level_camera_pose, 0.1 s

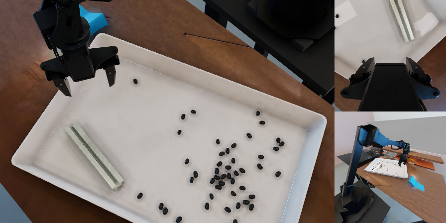R -115 453 289, 1 100 -2, -96 0 -28, 56. Camera 533, 0 89 47, 100 0 0
R471613322501600498404500472056

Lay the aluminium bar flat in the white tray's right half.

R471617309501600499414500449056
